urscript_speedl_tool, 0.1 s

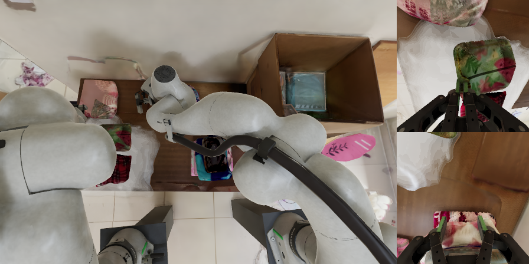R -128 929 305, -14 99 -3, -25 0 97, 66. L -432 927 167, 16 99 -1, 99 -16 6, 9. Camera 1016, 4 98 21, 100 -4 0

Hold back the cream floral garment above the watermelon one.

speedl(in_tool([0.003, -0.003, -0.002, 0.00, 0.00, 0.00]), a=5) # right
rq_move(70) # right
speedl(in_tool([0.030, -0.015, 0.044, -0.01, 0.04, 0.01]), a=5) # left
rq_move(255) # left
